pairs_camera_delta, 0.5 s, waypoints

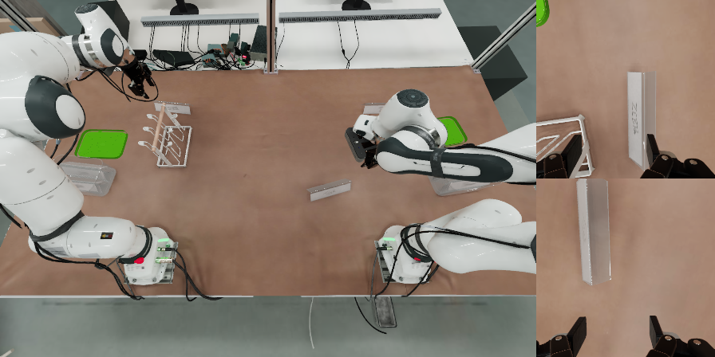R 376 -84 849, 3 34 94, -27 -90 34, 69. L -558 -411 975, 2 34 94, 15 -93 33, 71. Camera 936, -1 -35 -94

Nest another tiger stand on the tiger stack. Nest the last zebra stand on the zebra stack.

R: position x=-82 y=+70 z=-6 rotation rx=-0.7 ry=-1.2 rz=+0.4 grip=+1 | L: position x=+38 y=-22 z=+73 rotation rx=-1.0 ry=-0.9 rz=-1.0 grip=-1
